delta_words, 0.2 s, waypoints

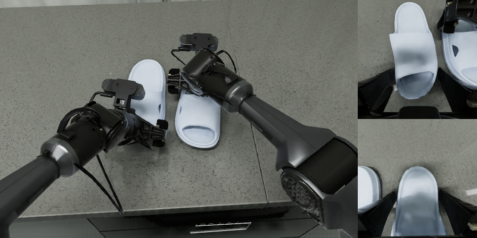R 54 621 473, 4 86 50, 100 -1 -8, 99. L -90 618 357, 14 84 52, 98 -3 -22, 99. Camera 636, 0 85 52, 100 0 0

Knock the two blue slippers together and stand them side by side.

R right 6 up 78 near 5 tipaway 0 open 1 L left 10 up 76 near 52 tipnear 1 ccw 1 open 1
